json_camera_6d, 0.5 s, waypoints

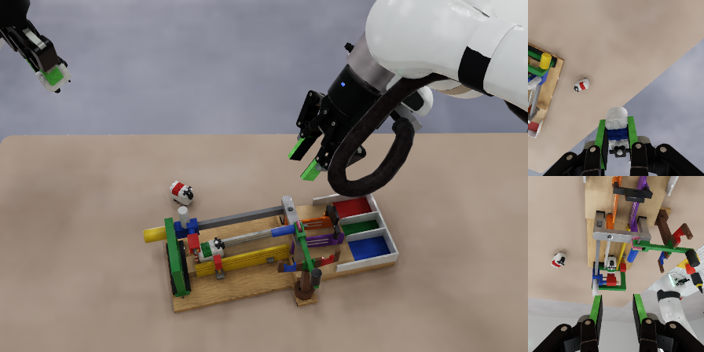R 62 -20 784, -50 69 52, 39 72 -57, 40. L -335 -162 790, 15 53 84, -75 -49 44, 26. Camera 836, 0 -62 -79
{"right": {"position": [0.062, -0.020, 0.784], "rotation": [0.770, 0.086, 0.632, 0.390, 0.720, -0.574], "gripper": 0.040}, "left": {"position": [-0.335, -0.162, 0.790], "rotation": [-0.647, 0.690, -0.325, -0.749, -0.493, 0.443], "gripper": 0.026}}

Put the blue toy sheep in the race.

{"right": {"position": [0.062, -0.020, 0.784], "rotation": [0.770, 0.087, 0.632, 0.390, 0.720, -0.574], "gripper": 0.040}, "left": {"position": [-0.186, -0.124, 0.733], "rotation": [-0.839, 0.521, -0.157, -0.522, -0.690, 0.502], "gripper": 0.000}}
